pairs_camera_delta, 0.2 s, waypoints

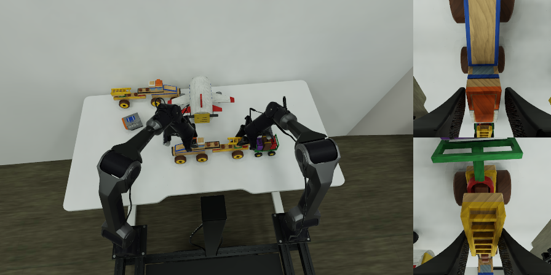R 140 11 1027, -50 46 73, 6 86 -50, 31. L -51 13 1000, 34 44 83, -9 -86 49, 43. Camera 1007, -1 -50 -87

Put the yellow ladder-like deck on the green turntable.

R: position x=-2 y=+4 z=+4 rotation rx=+0.1 ry=+0.0 rz=-0.1 grip=-31 | L: position x=+1 y=+0 z=+0 rotation rx=+0.1 ry=+0.1 rz=-0.1 grip=+2
